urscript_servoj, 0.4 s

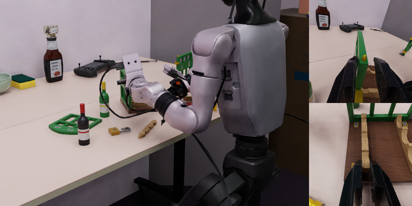R joints -29 -23 23 -7 11 39 36, 308 1 25, 43 75 -50, 87 -50 -1, 9. L joints -10 12 6 -20 -21 26 -28, 341 99 117, 84 -54 -3, -53 -83 17, 21. Camera -585 954 466, 66 -68 -32, -72 -69 0
servoj([-0.4981, -0.3952, 0.4069, -0.1244, 0.1833, 0.6757, 0.6246]) # right
rq_move(227) # right
servoj([-0.1695, 0.2154, 0.0996, -0.3479, -0.3744, 0.4608, -0.4882]) # left
rq_move(188) # left

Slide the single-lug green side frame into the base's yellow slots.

servoj([-0.4877, -0.3936, 0.4019, -0.1213, 0.1793, 0.6527, 0.6265]) # right
rq_move(180) # right
servoj([-0.1698, 0.2212, 0.1060, -0.3444, -0.3712, 0.4508, -0.4838]) # left
rq_move(191) # left
